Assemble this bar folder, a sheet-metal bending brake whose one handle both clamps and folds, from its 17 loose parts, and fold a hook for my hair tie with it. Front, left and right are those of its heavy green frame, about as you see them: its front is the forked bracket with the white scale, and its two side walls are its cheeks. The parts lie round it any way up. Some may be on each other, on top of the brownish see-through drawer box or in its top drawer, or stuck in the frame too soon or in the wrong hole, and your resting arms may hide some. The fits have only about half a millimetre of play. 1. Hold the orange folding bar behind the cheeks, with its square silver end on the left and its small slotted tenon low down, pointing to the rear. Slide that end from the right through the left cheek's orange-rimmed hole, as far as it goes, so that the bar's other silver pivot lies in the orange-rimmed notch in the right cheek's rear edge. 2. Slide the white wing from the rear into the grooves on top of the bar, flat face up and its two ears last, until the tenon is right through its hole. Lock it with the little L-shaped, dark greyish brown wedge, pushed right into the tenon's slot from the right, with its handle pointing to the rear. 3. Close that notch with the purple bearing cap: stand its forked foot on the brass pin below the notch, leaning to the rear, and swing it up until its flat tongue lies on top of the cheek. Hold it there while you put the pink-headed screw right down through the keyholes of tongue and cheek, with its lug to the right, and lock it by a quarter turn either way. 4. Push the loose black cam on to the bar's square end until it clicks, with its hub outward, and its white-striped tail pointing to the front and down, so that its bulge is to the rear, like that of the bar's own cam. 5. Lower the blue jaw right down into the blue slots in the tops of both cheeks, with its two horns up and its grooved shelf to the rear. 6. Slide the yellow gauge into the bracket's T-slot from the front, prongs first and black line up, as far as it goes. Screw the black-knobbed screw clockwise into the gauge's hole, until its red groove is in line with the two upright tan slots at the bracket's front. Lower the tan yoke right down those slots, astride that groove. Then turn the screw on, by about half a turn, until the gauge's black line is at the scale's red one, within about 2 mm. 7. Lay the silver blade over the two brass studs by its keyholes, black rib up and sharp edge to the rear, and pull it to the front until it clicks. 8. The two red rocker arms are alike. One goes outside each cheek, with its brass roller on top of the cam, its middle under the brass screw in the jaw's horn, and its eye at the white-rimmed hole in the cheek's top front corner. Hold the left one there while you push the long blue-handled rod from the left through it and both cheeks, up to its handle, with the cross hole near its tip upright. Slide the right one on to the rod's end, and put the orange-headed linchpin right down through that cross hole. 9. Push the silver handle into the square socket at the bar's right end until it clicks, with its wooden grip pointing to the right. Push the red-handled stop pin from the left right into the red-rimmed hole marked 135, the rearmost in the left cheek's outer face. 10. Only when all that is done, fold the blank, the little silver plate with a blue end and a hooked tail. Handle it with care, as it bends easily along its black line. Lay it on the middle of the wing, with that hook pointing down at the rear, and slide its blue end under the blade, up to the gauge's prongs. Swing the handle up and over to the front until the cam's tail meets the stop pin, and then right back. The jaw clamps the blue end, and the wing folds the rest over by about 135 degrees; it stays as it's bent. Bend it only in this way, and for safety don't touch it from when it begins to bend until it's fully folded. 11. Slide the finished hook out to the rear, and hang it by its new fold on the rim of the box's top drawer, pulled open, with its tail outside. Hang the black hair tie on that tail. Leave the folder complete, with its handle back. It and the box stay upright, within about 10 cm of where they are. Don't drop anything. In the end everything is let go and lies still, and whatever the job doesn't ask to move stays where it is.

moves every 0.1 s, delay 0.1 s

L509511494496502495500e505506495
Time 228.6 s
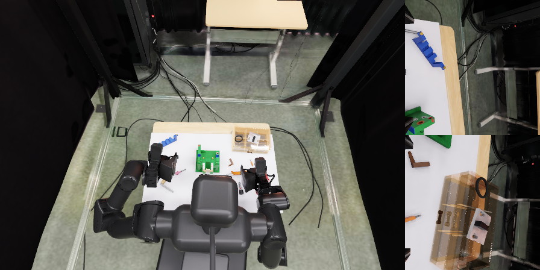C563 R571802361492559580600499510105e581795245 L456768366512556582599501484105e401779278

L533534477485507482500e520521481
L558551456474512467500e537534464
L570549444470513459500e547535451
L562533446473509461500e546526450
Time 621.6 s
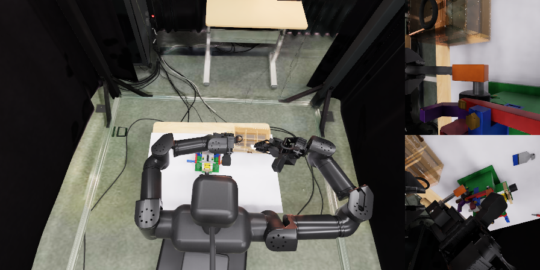C563 R572766369430564533447423535013e642721280 L538802401503582557400499507010e455744345

L498501498
L499502498
L499502498
L499502498
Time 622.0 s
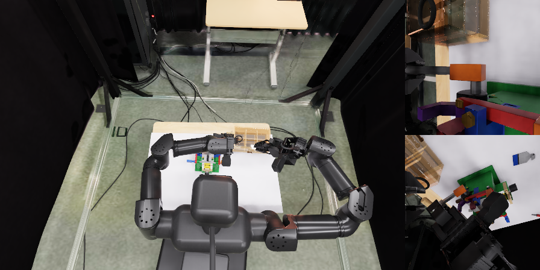C563 R572766369430564533447423535013e642721280 L537803401503582557400499507010e455744345

L499502497
L499502498
L500502497
L500502497
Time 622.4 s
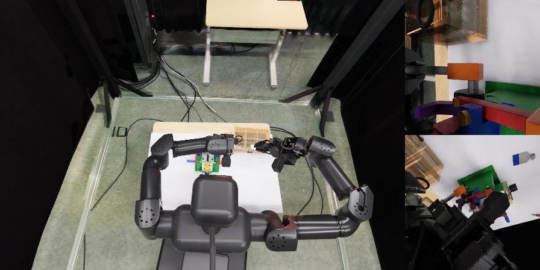C563 R572766369430564533447423535013e642721280 L537803400503582557400499507010e454744345

L500501497
L500501498
L500502497
L500502496
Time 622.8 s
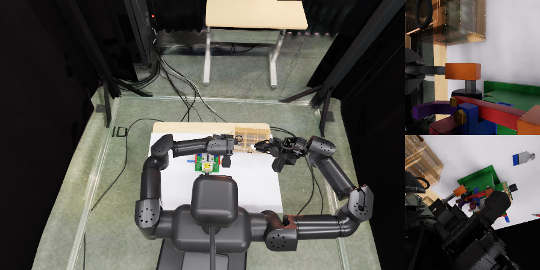C563 R572766369430564533447423535013e642721280 L537803399503582557400499507010e454745345

L500502496
L500502497
L500501497
L500501497
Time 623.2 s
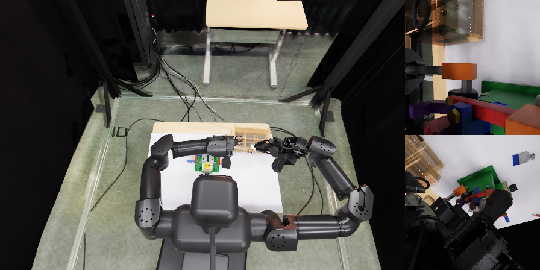C563 R572766369430564533447423535013e642721280 L537804398503582557400499507010e454745345

L500502497
L500502496
L500502496
L500502497
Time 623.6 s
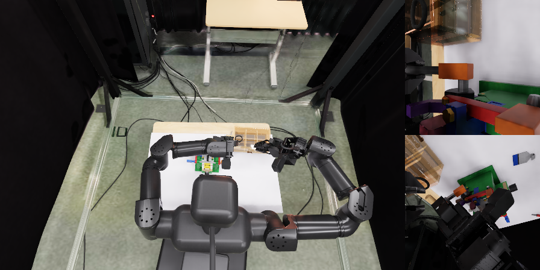C563 R572766369430564533447423535013e642721280 L537804397503582558400499507010e453746345

L500502497
L500502496
L500502495
L500503495
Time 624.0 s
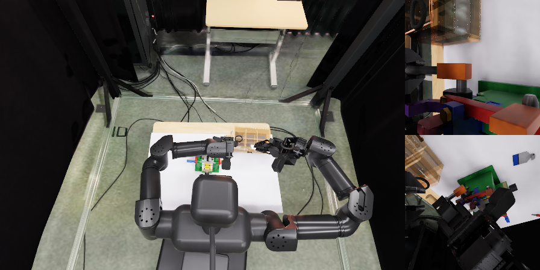C563 R572766369430564533447423535013e642721280 L537804396503582558400499506010e453746344

L500502496
L500502496
L500502496
L500502497
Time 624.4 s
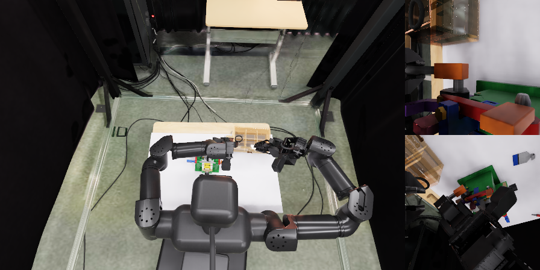C563 R572766369430564533447423535013e642721280 L537804396503581558400499506010e453746344

L500502497
L500502497
L500502497
L500502497
L500502497
L500502497
L500502497
L500502497499500500514
L500502497499500500507
L500502497499500500505
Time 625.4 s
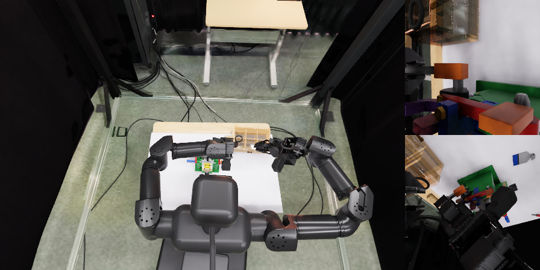C563 R572766369430564533447423535013e642721280 L537805395503582558400499506017e453747344

hold
hold
hold
L500496498
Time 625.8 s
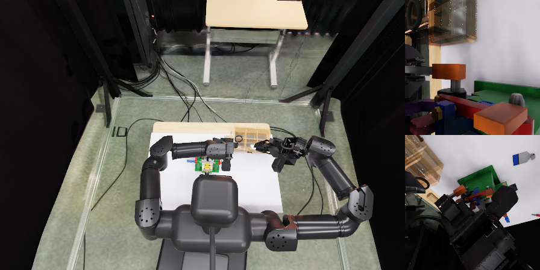C563 R572766369430564533447423535013e642721280 L537805395503582557400499506017e453747344

L499491495
L500486495
L500484496502500499500
L500469498
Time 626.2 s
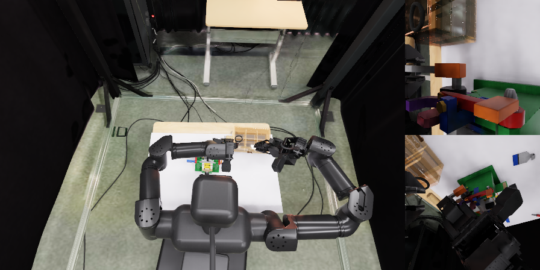C563 R572766369430564533447423535013e642721280 L537801392503582557400499506017e452744345

L500455500
L502445503
L501447503
L501468503e500477504
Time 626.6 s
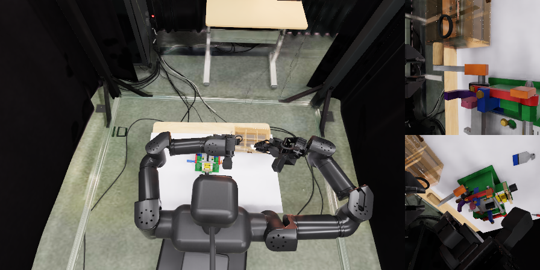C563 R572766369430564533447423535013e642721280 L537783392503582557400499506017e451738346

L501487502e500486502
hold
hold
L499499501
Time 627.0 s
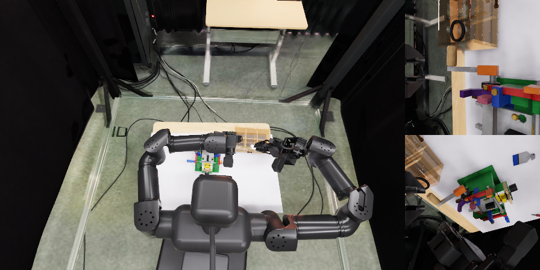C563 R572766369430564533447423535013e642721280 L537780392503581558400499506017e450734347

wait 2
Le500499500
L500501500498500499500e499498500
L499504498496500498500e497497500
L498506498495499497500e494497500
L498508496494498495500e492496500
L498510494492498494500e490495500
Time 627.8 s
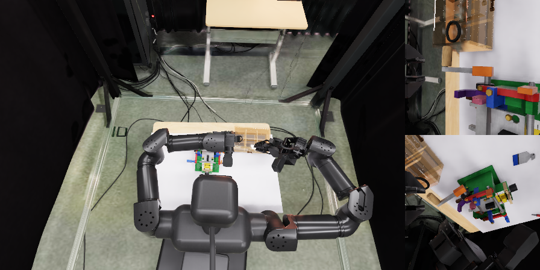C563 R572766369430564533447423535013e642721280 L537782391506585553400504505017e449733347

L496511494490497493500e489494499
L496511494490496492500e487493499
L495511494489495491500e485492499
L494511493488494490500e484492498
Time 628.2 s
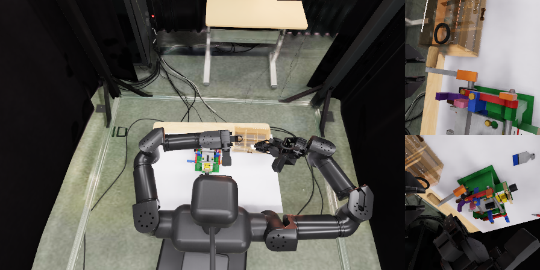C563 R572766369430564533447423535013e642721280 L536787388514591540401516499017e444731346

L492509496488491489500e482491497
L491508497487489488500e481491496
L489507498487487487500e480490496
L486506501488485487500e479490495
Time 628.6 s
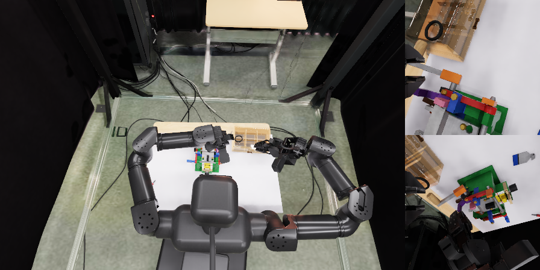C563 R572766369430564533447423535013e642721280 L533791386526593525407531481017e437727345

L484506504488483487500e479490494
L481505508488481487500e478490493
L477505511489479487500e478490492
L473505514490476488500e477490490
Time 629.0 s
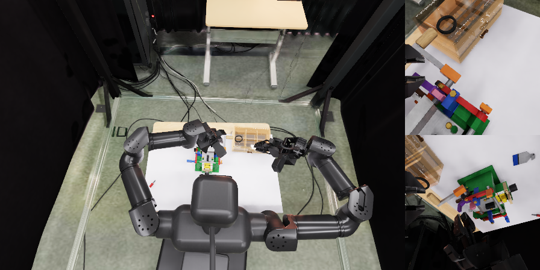C563 R572766369430564533447423535013e642721280 L527793388540590516423543452017e428724343

L468507516491474489500e477490490
L463508517492473490500e477490488
L456510517492471492500e477491487
L451511516492470493500e477491486
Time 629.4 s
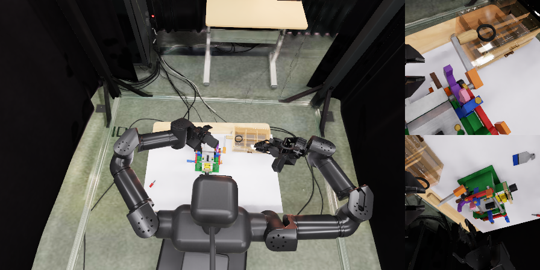C563 R572766369430564533447423535013e642721280 L511796395548585523461544419017e418719338

L446513513493470495500e478492485
L441516509493469497500e478493484
L438518502493469498500e479494484
L436519496493470500500e479494483
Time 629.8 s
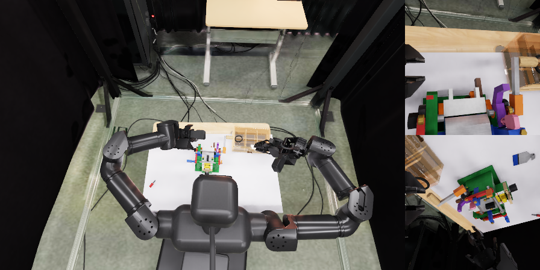C563 R572766369430564533447423535013e642721280 L491801399542585533499537407017e410717332

L435521489492471502500e481495483
L437521481491472503500e482497483
L439520473490474504500e482498482
L443519467490476505500e483498482
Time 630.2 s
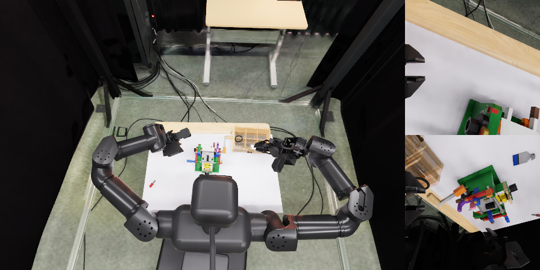C563 R572766369430564533447423535013e642721280 L465810394524590536538526411017e402715325

L447517462490478505500e484499482
L453516456489480505500e485500482
L459513453488481506500e487501483
L465511452488484505500e488502484
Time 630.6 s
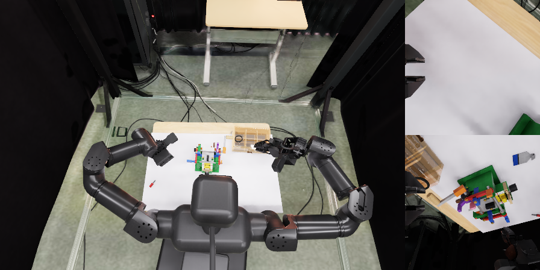C563 R572766369430564533447423535013e642721280 L444817377507596527563517424017e395715318

L471508453488486504500e489502484
L476506452488488504500e490502485
L482503455489490504500e491503486
L486501458489492503500e492503487
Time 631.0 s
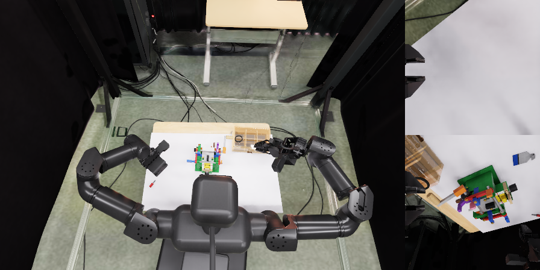C563 R572766369430564533447423535013e642721280 L432820358497599510576509436017e390716312

L489500462490493502500e493503488
L492499466492494502500e494502489
L495498470493496501500e495502490
L496497476493497501500e496502492
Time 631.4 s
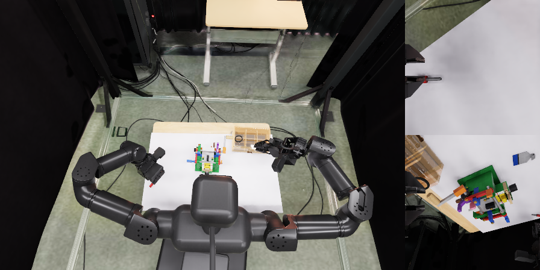C563 R572766369430564533447423535013e642721280 L428820340493600494582502443017e387717307

L497497482495497501500e497502494
L498499488497498500500e498502495
L499499492e498501497
L500499497e500500499
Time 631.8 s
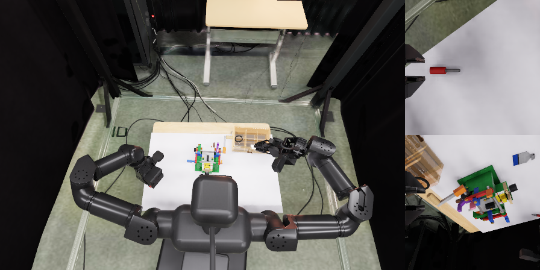C563 R572766369430564533447423535013e642721280 L427819335493599489584500445017e386718305

hold
hold
hold
hold
L500506500500499500515
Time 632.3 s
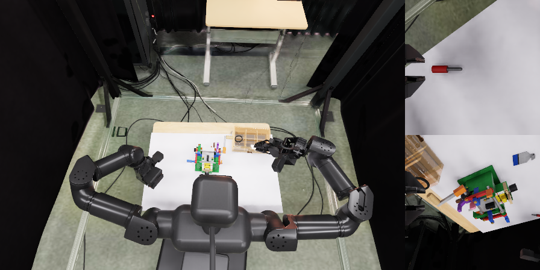C563 R572766369430564533447423535013e642721280 L427819334493599488584500445017e386718304

L499512499500499500515
L498516497499499501510
L499515497
L498515497
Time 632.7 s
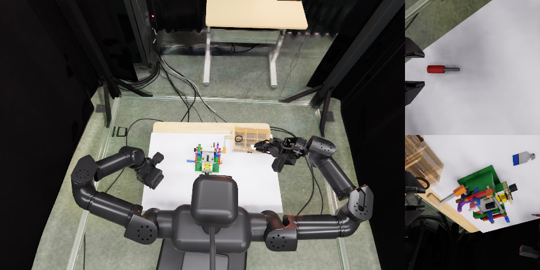C563 R572766369430564533447423535013e642721280 L427823334493599488584500446030e387719305

L498516497
L499516497
L499514498
L498513498
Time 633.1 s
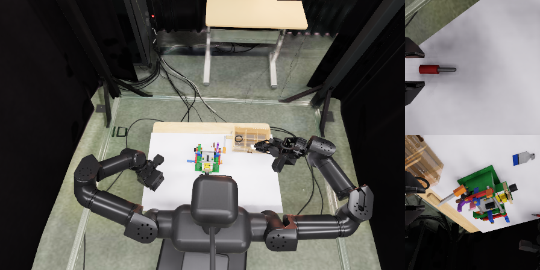C563 R572766369430564533447423535013e642721280 L426830333492599488584500446030e387721307

L498510498
L499507498
L500504500
L500502500
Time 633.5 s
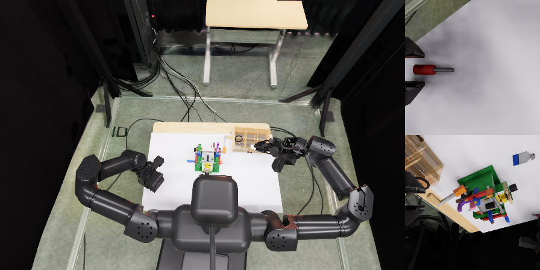C563 R572766369430564533447423535013e642721280 L426833333492599488584500446030e388722308

L500501500500500500470
L499501500500500500470
L499501500500500500481
L500501500500500500489
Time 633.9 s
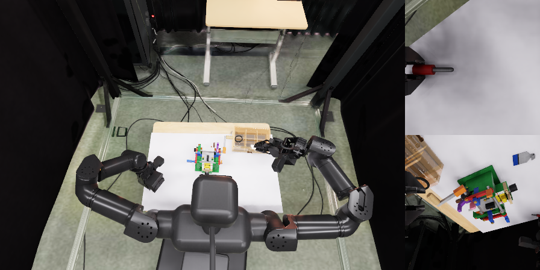C563 R572766369430564533447423535013e642721280 L426833333492599488584500446012e388722308

L500501500500500500489
L500501500500500500489
L500496500
L499490500
L499486500
L500485501
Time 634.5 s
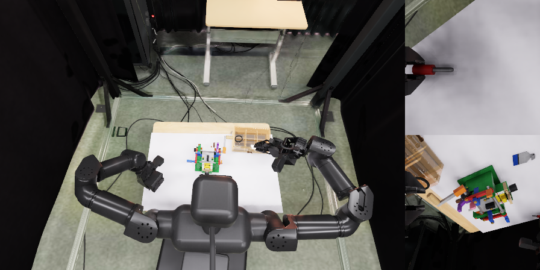C563 R572766369430564533447423535013e642721280 L426830333492599488584500446012e387721307

L506479506
L510472512
L512468517
L512468518
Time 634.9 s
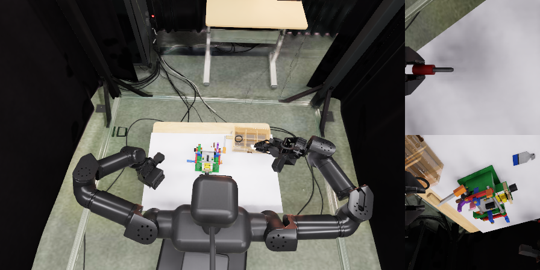C563 R572766369430564533447423535013e642721280 L429821335493599487585499447012e388718307

L507481511
L501493506
hold
hold
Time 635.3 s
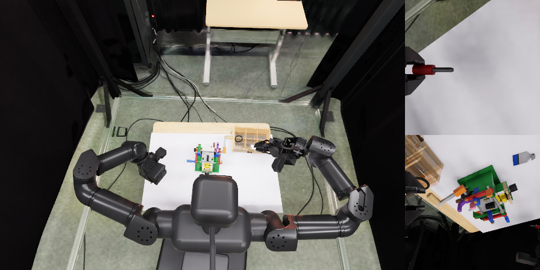C563 R572766369430564533447423535013e642721280 L431815338492599488584500446012e389714309

L500500502e500500500
L500501508502502500490e502498503
L501503516503503499490e505496508
L503503525505505499490e509495512
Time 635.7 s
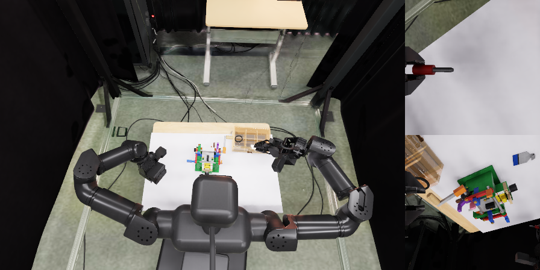C563 R572766369430564533447423535013e642721280 L431816340493599489584500445012e390714310

L505503533506507499490e512494516
L509503539506509498490e515494520
L512503544507511498490e518494523
L517502547507513498490e521494524
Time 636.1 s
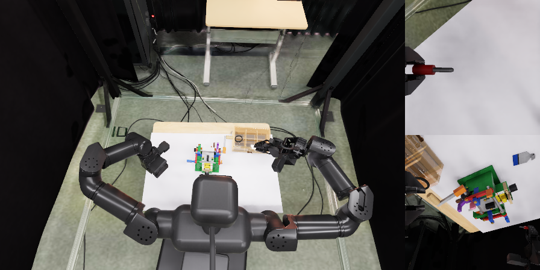C563 R572766369430564533447423535013e642721280 L434817354495600498577503436012e395711317

L522500547506516497490e523495525
L528498547505518497490e525496525
L533497545504520497490e528497525
L538496541503521497490e529498524
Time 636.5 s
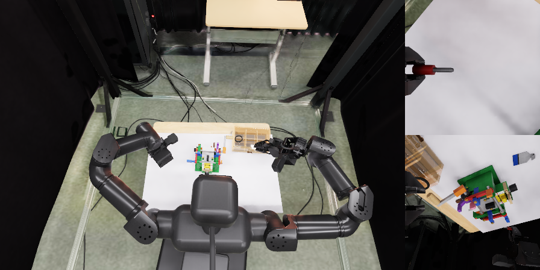C563 R572766369430564533447423535013e642721280 L444817373499600506559505420012e405709327

L540495536502522498490e530500522
L542494530500522499490e530501521
L542494524499522500490e531502519
L541495519498521500490e529503517
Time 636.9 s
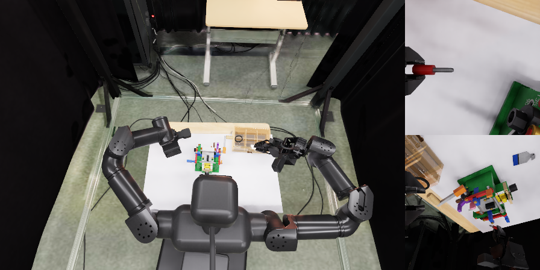C563 R572766369430564533447423535013e642721280 L460814386504600507531505405012e417709335

L538495514498519501490e527504514
L534495510498517502490e525504512
L530496506498515502490e522504510
L524497504498512502490e518504507
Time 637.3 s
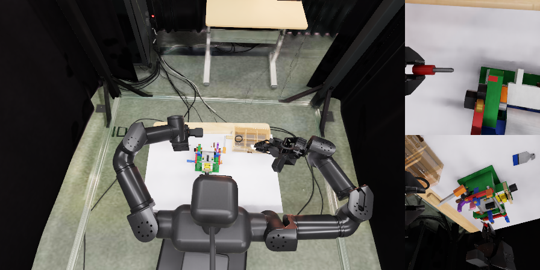C563 R572766369430564533447423535013e642721280 L476812391502600502502502400012e428710341

L517498502498509502490e513503505
L511499501499505501490e508502503
L505500501e503501501
hold
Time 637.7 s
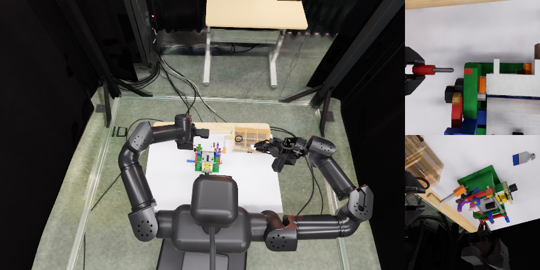C563 R572766369430564533447423535013e642721280 L480811392500600500494500400012e432711343

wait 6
L501500500
L503500500
L503500499
L503500499
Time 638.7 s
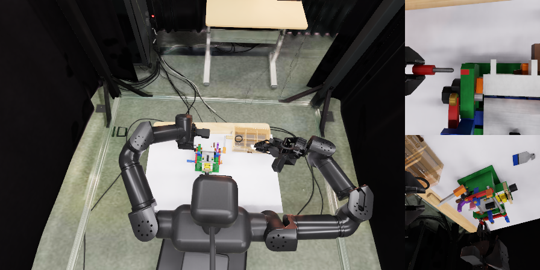C563 R572766369430564533447423535013e642721280 L481811392500600500493500400012e433711343

hold
L502500500
L501500500
L502500499
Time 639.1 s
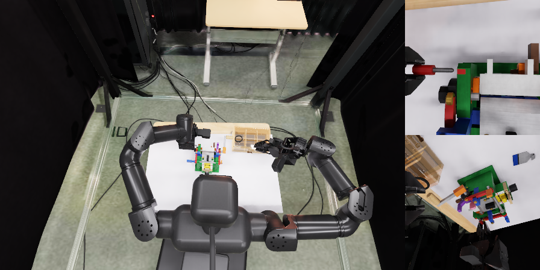C563 R572766369430564533447423535013e642721280 L482811392500600500493500400012e434711343

L502500499
L502500500
L501500500
L501500500
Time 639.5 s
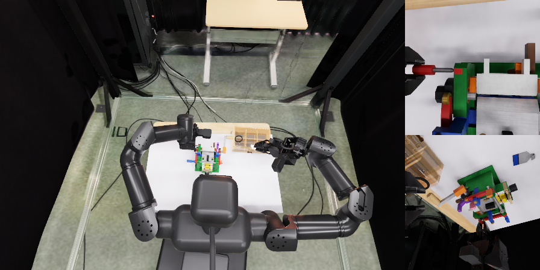C563 R572766369430564533447423535013e642721280 L483811392500600500493500400012e435711343

L502500499
L502500499
L502501500
L501501500
